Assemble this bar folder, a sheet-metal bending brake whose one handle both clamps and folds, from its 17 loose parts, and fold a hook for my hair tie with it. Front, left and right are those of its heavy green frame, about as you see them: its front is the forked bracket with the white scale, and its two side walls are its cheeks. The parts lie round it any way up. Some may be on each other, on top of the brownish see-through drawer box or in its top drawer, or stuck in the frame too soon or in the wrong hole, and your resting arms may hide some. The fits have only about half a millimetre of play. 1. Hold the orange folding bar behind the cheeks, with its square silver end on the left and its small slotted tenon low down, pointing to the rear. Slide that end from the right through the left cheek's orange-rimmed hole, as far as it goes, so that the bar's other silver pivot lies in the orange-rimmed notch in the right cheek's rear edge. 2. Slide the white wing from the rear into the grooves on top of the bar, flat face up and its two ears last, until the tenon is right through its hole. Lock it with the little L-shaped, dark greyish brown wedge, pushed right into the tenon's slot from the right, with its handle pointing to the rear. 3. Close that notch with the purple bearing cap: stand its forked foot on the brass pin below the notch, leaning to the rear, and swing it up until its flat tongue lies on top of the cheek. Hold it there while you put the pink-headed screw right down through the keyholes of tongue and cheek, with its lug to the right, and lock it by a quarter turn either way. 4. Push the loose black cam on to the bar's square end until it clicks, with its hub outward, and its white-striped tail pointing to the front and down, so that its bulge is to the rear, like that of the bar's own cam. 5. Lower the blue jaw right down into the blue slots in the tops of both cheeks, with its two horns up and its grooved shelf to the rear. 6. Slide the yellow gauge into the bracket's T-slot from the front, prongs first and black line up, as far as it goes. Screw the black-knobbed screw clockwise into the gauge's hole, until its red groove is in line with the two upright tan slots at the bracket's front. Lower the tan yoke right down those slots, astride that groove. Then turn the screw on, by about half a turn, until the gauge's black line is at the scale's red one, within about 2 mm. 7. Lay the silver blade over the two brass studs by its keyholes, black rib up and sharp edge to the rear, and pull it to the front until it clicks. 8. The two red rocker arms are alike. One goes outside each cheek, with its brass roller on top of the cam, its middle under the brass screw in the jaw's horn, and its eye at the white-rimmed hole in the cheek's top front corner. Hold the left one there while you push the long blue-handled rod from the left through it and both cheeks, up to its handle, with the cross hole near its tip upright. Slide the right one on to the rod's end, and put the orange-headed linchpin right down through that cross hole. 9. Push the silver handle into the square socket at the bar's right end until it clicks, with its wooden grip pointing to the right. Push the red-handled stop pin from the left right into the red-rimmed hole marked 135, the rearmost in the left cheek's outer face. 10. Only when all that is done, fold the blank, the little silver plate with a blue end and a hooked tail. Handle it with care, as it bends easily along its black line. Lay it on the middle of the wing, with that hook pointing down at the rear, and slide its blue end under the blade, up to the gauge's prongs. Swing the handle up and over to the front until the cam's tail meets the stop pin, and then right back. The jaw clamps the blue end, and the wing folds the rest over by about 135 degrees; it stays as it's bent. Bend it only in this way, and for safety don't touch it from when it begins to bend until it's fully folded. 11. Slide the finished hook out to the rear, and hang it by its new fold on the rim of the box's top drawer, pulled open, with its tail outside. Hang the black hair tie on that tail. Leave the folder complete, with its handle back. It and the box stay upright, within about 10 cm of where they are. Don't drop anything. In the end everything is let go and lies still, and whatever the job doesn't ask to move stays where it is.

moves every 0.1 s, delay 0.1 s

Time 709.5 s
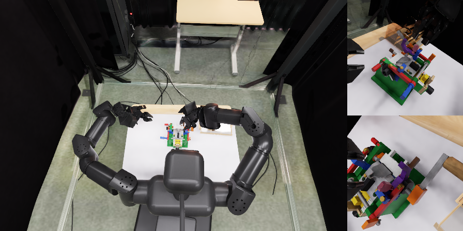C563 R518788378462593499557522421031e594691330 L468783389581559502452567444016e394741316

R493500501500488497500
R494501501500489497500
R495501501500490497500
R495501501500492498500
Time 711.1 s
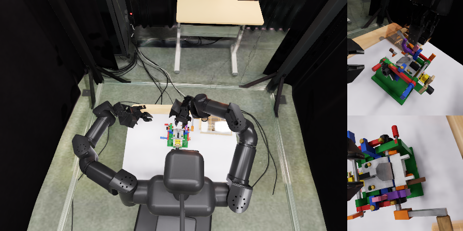C563 R513788378488598482595506469031e579701339 L468783389581559502453567443016e394741316

R496501499499484497500
R496501500499484496500
R496501501499486496500
R497501501500492498500
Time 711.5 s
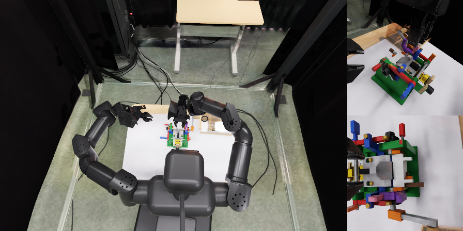C563 R513788378496598479599501488031e576705341 L468783389581559502452567443016e394741316

R497501501
Re502505501
hold
hold
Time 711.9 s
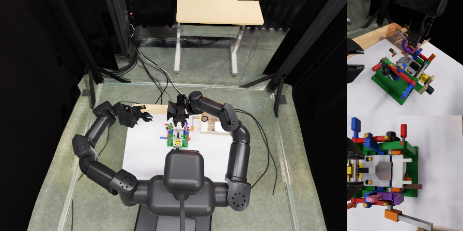C563 R512788378498598479600500493031e574707341 L468783389581559502452567443015e394741316

hold
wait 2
R499512497502500500500
R499521494504499500500
R500522491503498499500
